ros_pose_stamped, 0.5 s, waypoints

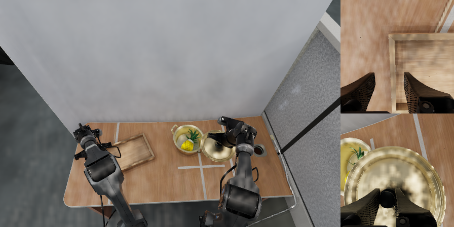R 324 -225 161, 32 14 -94, -19 -96 -21, 22. L 314 358 58, -3 -1 -100, 36 -93 0, 42. Camera -83 32 998, 57 -3 -82, -4 -100 1
right_pose: {position: {x: 0.3236, y: -0.2254, z: 0.1612}, orientation: {x: -0.978, y: 0.113, z: -0.151, w: 0.091}}
right_gripper: {position: 0.0216}
left_pose: {position: {x: 0.3137, y: 0.3582, z: 0.0575}, orientation: {x: 0.983, y: 0.184, z: -0.016, w: 0.003}}
left_gripper: {position: 0.0419}

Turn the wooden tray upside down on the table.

right_pose: {position: {x: 0.3953, y: -0.1244, z: 0.1504}, orientation: {x: -0.982, y: -0.025, z: -0.135, w: 0.131}}
right_gripper: {position: 0.0105}
left_pose: {position: {x: 0.3368, y: 0.3655, z: 0.0243}, orientation: {x: 0.982, y: 0.187, z: -0.013, w: 0.001}}
left_gripper: {position: 0.0409}
